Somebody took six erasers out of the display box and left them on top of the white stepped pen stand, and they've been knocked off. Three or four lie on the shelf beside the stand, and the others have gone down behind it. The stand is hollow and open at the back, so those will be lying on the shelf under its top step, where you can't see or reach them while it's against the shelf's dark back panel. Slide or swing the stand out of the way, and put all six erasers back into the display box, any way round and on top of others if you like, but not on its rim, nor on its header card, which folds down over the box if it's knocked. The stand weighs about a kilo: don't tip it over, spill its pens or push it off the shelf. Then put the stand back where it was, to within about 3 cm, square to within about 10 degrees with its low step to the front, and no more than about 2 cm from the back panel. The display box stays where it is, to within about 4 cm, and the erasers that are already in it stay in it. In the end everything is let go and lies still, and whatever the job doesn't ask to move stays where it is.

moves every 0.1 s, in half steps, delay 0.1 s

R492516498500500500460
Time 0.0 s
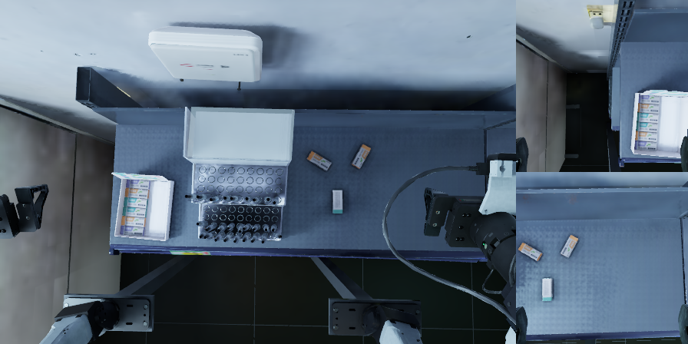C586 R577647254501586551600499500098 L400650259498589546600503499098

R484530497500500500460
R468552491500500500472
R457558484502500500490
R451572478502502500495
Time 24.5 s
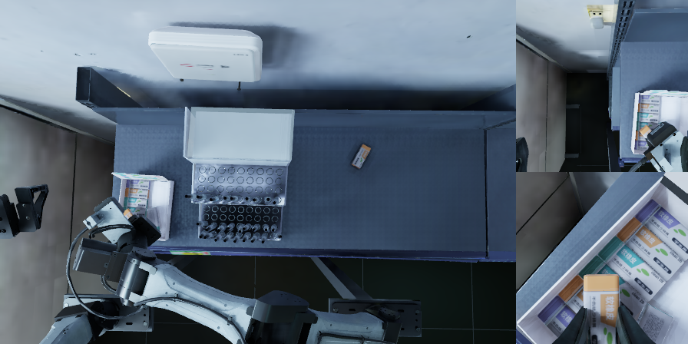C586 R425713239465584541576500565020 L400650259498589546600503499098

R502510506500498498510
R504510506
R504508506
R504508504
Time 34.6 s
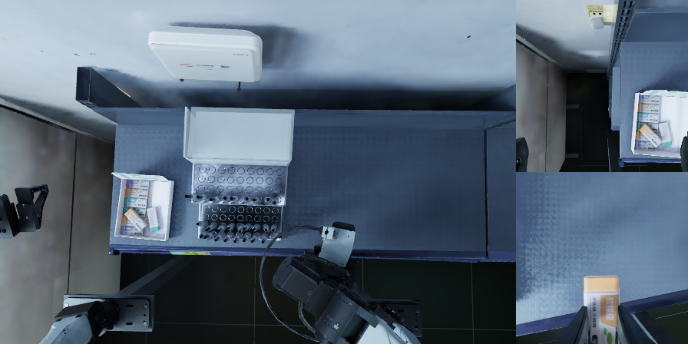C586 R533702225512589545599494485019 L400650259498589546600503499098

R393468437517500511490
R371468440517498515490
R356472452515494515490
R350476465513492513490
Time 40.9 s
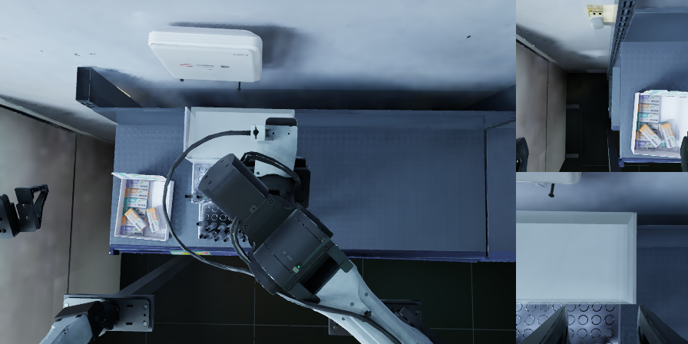C586 R506651270502582557600498500045 L400650259498589546600503499098

R523516515
R512500495498494504500
R505490488500494504500
R505488488500496504500
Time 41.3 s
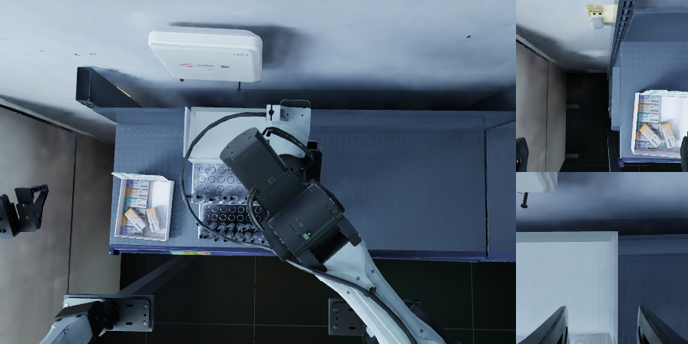C586 R510656275503583556600496499045 L400650259498589546600503499098

R506488490
R506488490502498506500
R508488490
R506488494
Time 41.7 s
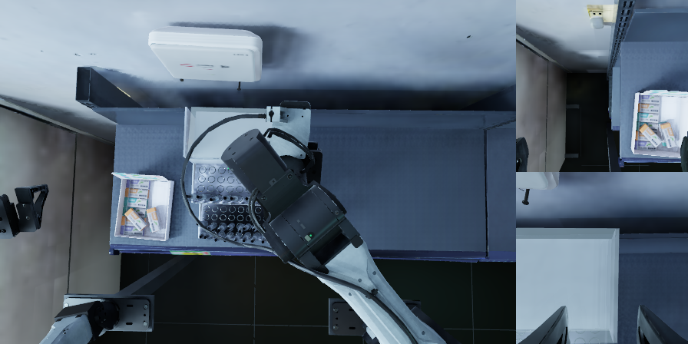C586 R510655274502583556600498500045 L400650259498589546600503499098

R502492498
hold
R498504500
R500504502
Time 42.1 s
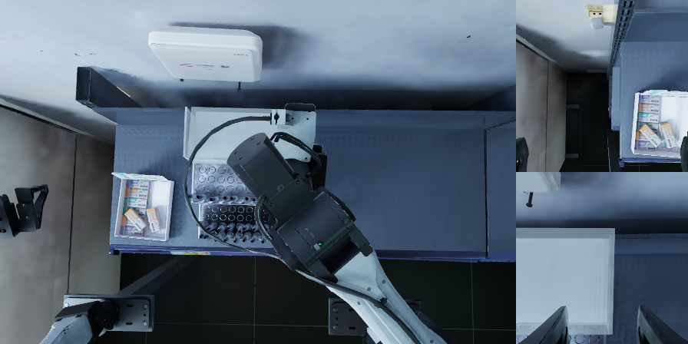C586 R511654274501582557600499500045 L400650259498589546600503499098

R500504502
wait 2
R506520506492502500500
R513536511484506501500
R513552517482506499500
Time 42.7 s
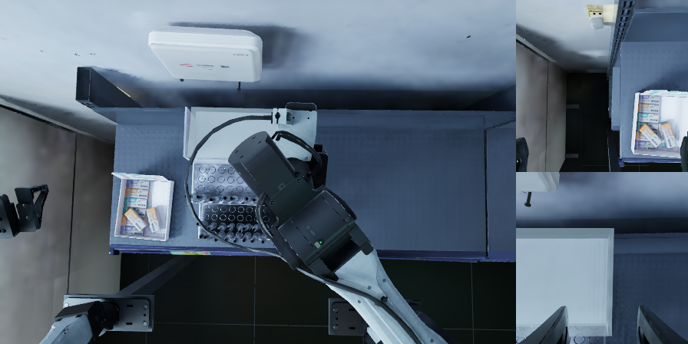C586 R512654274500583556600500499045 L400650259498589546600503499098

R507568522484504499500
R499568520488500497500
R497560516490500496500
R494540508492498496500
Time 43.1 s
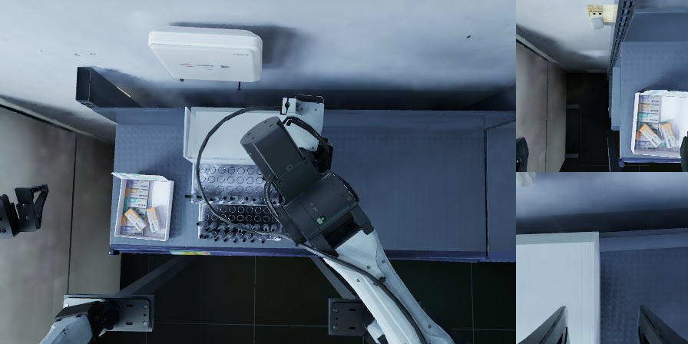C586 R514661277501586552600500497045 L400650259498589546600503499098

R494528506494498496500
R496522504494498498500
R496522504
R496522504494500496500
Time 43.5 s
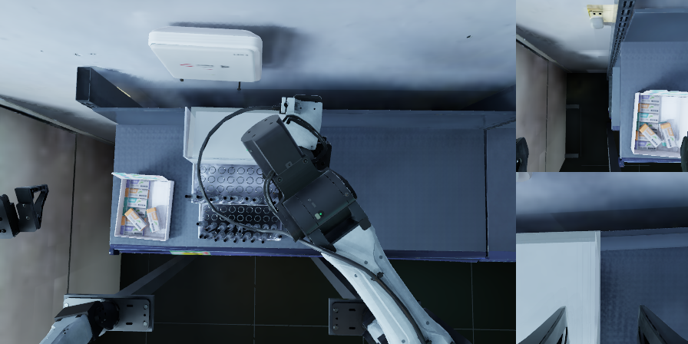C586 R514663277501586551600500497045 L400650259498589546600503499098

R496518504
R496516504
R498508502
hold
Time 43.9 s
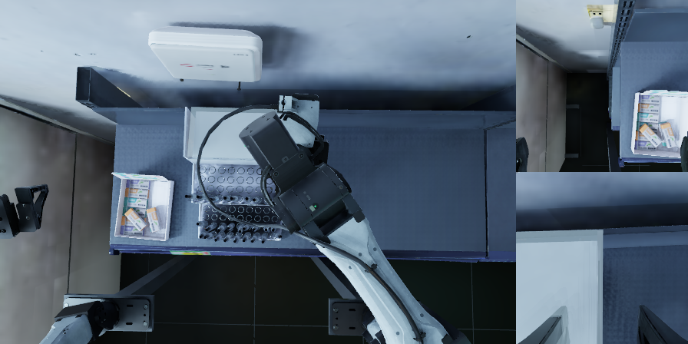C586 R513666278502587549600499497045 L400650259498589546600503499098

hold
hold
R498496500
R498496502
